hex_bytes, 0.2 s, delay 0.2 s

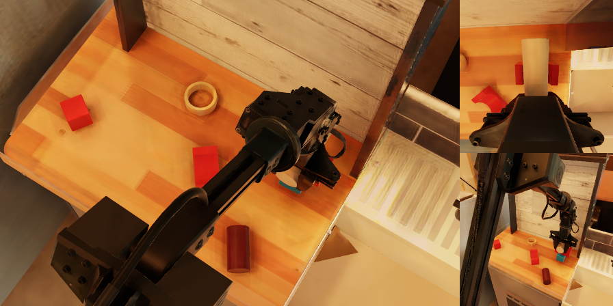R 69 766 289, -1 100 3, 83 2 -56, 29. Camera 844, 0 93 37, 100 0 0

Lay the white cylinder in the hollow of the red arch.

8007F8844800800800FFF
